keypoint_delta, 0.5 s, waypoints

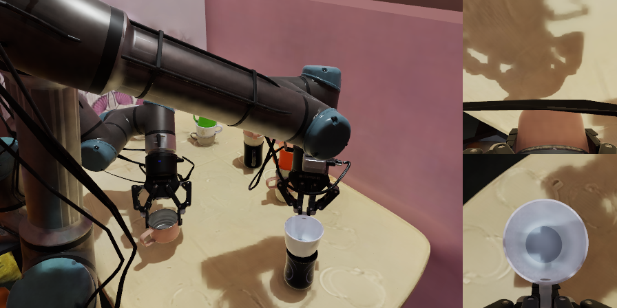R 155 525 598, -6 97 -22, -98 -1 19, 12. L -160 576 635, 8 71 -70, 99 0 12, 68. Camera 655, 0 52 86, 100 0 0

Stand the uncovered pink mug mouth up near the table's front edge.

R500514502488500502512500498 L440549519444498489524498507
